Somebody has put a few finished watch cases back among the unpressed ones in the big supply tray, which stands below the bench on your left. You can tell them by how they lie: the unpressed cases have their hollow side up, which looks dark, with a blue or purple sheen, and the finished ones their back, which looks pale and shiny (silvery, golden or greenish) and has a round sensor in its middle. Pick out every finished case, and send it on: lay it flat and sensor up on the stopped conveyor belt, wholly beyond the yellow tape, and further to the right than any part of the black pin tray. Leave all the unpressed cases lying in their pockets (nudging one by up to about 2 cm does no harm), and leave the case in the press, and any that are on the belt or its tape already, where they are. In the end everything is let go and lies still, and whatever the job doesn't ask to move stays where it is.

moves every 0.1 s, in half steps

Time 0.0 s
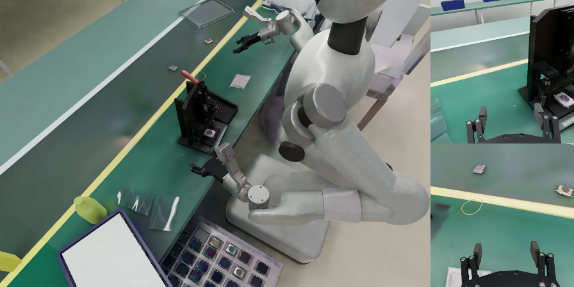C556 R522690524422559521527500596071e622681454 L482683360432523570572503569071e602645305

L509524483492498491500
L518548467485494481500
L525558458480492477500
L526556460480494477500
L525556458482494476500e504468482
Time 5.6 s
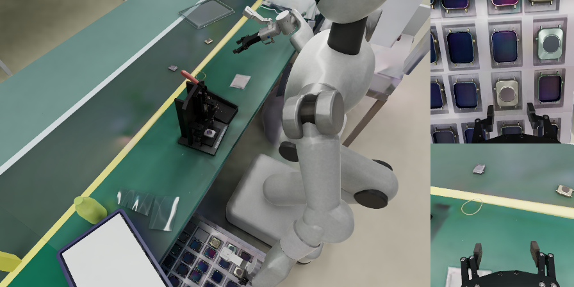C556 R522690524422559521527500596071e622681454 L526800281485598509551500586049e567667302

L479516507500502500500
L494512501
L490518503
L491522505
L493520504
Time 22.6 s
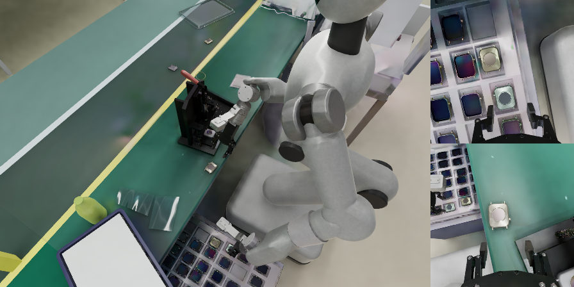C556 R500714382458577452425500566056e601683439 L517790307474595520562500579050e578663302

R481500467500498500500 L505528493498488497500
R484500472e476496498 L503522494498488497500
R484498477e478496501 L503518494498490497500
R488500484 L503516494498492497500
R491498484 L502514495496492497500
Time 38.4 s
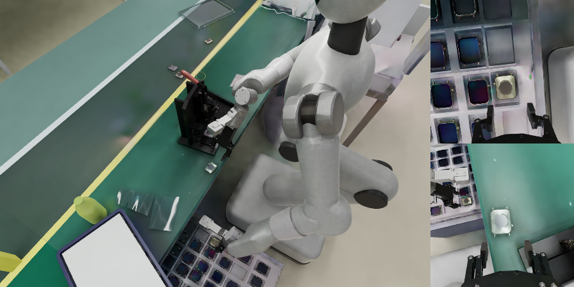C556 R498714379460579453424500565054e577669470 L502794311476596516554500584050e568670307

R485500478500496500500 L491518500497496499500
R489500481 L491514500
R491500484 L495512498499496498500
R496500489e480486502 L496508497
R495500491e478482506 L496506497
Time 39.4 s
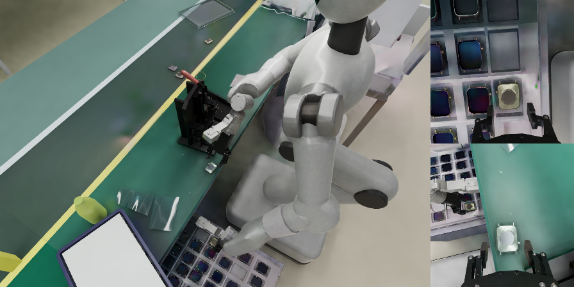C556 R495715372461578452424501564054e570666467 L499799312477596515552500586050e563673310

R496498505
hold
hold
hold
R494512494502498499500 L498508501
R489520488 L496514505
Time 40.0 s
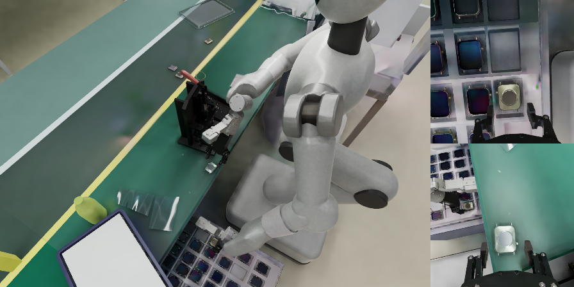C556 R494717372461579453423501564054e568664467 L499800312477596515552500586050e562673311

R487516485501496502500 L495514507
R489512485 L498512508
R491510489 L498510505
R495508491e482484501 L499508503
R496508493e482484505 L498508501
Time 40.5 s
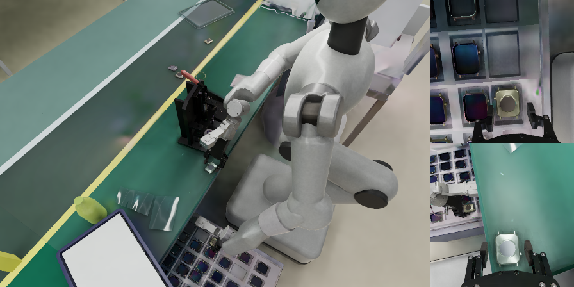C556 R492720369461579452422500563054e565663466 L498802313476596515552500586050e560675313

R493508499 L498512501
R498510497 L497512504
R499512494 L497512504
R500506496 L498508501
R503502496
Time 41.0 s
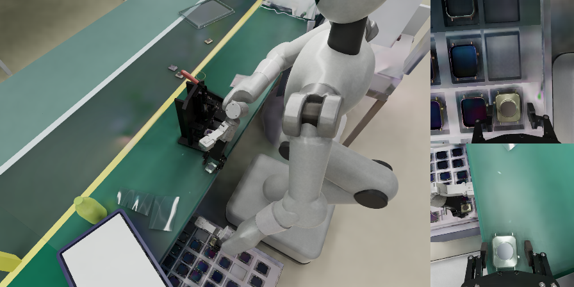C556 R491722369461579453422500563054e564662465 L498805314476596515551500586050e557676314

hold
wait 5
R499504498 L500506500
R499510498 L500510500
R500508500500500500460 L499506503499500498460
R500504500500500500460 L499502503499500498460
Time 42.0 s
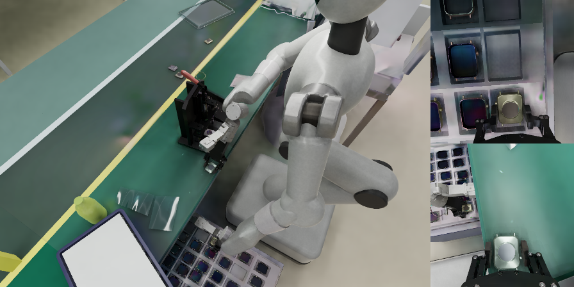C556 R491723369461579452422500563040e564662465 L498806313477596514552500586038e556676315

R498500501500500500460 L499500503500500500461
R498500501500500500464 L500500500500500500463
R499500503500500500464 L500500500500500500463
R499500503500500500464 L500500500500500500463
R501472506 L505472497
R506442510 L510442494
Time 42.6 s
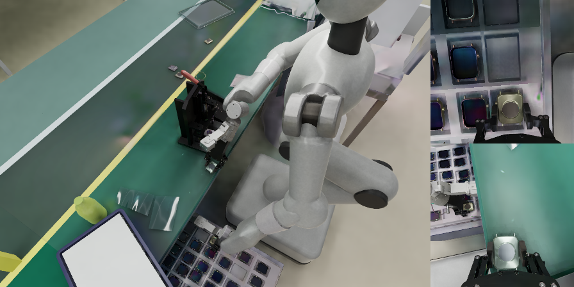C556 R492720369462579452422500562037e564662466 L498802314477596514552500586038e558675313

R500452509 L514458492
R497482504 L508486493
L501498497
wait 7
R515496526500502500490 L514476492501506502490
R531494551500504500490 L527454487503510505490
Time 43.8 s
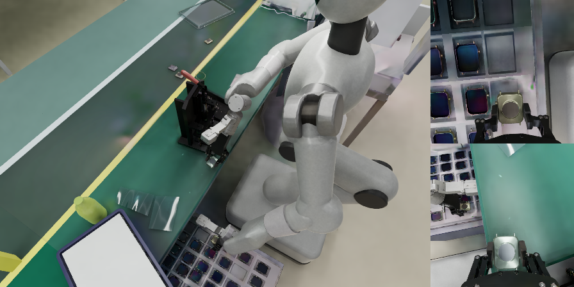C556 R494715373461578452422499563037e566661470 L500795313476596516554500584038e566671308

R538496563499506498490 L538448481502510503490
R540496562499508498490 L533442489502512503490
R537496566502508499490 L521436493503512505490
R538498563501508497490e545490555 L518438495503512505490
R535496565499510498490e547486554 L510438501502512503490
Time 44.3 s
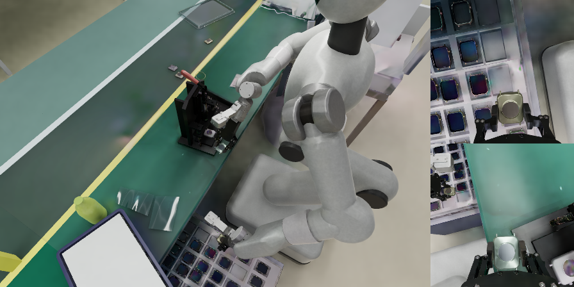C556 R503713389458579455427500568037e578661483 L506780311474594521562500578038e578661300

R530494570501512502490 L504434507502512503490
R529494568500512500490 L499434510502512503490
R534498564499512498490 L500436512501514502490
R532496569500512500490 L497436515501516502490
R533498566499512498490e556474542 L495438516501516502490
